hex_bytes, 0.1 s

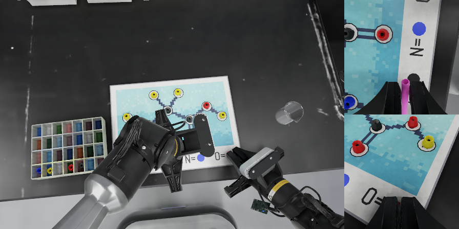R 177 614 72, -46 61 64, 81 0 59, 0. L 25 561 71, 22 97 6, 20 1 -98, 7. Camera 632, 4 96 27, 100 -4 0

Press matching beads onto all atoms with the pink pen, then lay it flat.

800800800800800800FFF8167FF86F800800800F55
